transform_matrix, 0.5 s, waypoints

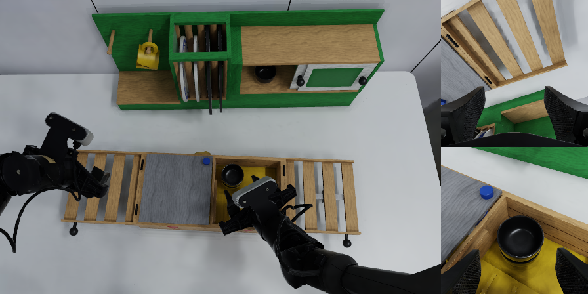R 302 -53 90, 72 37 -58, 43 -90 -4, 60. L 340 247 161, 32 -19 -93, 51 86 0, 70. Camera 137 -3 799, 35 -1 -94, -5 -100 0
right matrix: 0.539 0.434 0.721 0.302 0.228 -0.900 0.372 -0.053 0.811 -0.036 -0.584 0.090; gripper: 0.060
left matrix: -0.799 0.508 0.322 0.340 0.470 0.862 -0.191 0.247 -0.375 -0.001 -0.927 0.161; gripper: 0.070

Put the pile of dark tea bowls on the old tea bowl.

right matrix: 0.489 0.435 0.756 0.309 0.243 -0.900 0.361 -0.053 0.838 0.007 -0.546 0.083; gripper: 0.061
left matrix: -0.800 0.507 0.321 0.340 0.469 0.862 -0.192 0.246 -0.374 -0.003 -0.927 0.161
